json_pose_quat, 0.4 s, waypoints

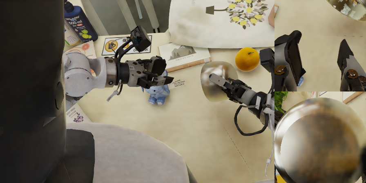R 384 -166 155, 63 74 -23, 18 -43 -89, 109. L 392 -22 189, 28 -81 -52, -85 -46 25, 42. Camera 5 -181 852, 43 30 -85, 14 -95 -27
{"right": {"position": [0.384, -0.166, 0.155], "rotation": [0.524, -0.778, 0.108, -0.330], "gripper": 0.109}, "left": {"position": [0.392, -0.022, 0.189], "rotation": [0.341, 0.778, -0.393, 0.353], "gripper": 0.042}}

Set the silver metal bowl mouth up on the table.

{"right": {"position": [0.365, -0.179, 0.186], "rotation": [0.649, -0.688, 0.188, -0.265], "gripper": 0.069}, "left": {"position": [0.383, -0.054, 0.208], "rotation": [0.419, 0.742, -0.367, 0.374], "gripper": 0.040}}
